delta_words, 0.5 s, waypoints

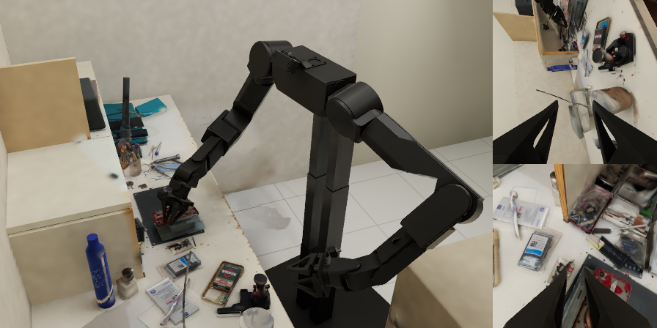R -264 1151 1341, -39 79 -48, -81 -3 59, 26. L 130 1046 991, -89 34 30, 32 94 -11, 54. Base. Camera 1261, 0 56 83, 100 0 0

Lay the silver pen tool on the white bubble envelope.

R left 13 away 92 tipnear 1 cw 6 open 1 L tipaway 0 close 1 B500500500
